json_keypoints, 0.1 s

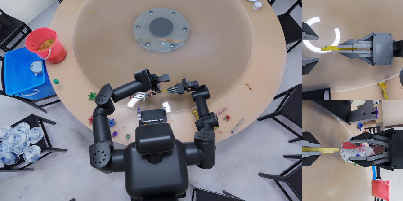R 478 -162 107, 0 94 -35, 100 0 0, 8. L 479 -83 163, 0 -37 -93, -100 -1 1, 35. Camera 10 4 1258, 33 -1 -94, -9 -100 -2
{"right": {"points": [477.9, -274.5, 148.4, 464.2, -161.9, 106.8, 492.3, -162.0, 106.9]}, "left": {"points": [478.9, -38.7, 274.1, 451.4, -83.2, 162.7, 506.0, -82.6, 162.4]}}

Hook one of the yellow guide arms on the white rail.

{"right": {"points": [478.0, -274.4, 148.5, 468.3, -161.7, 107.0, 488.3, -161.8, 107.0]}, "left": {"points": [478.0, -42.9, 271.6, 451.2, -85.5, 159.4, 505.0, -85.4, 159.4]}}
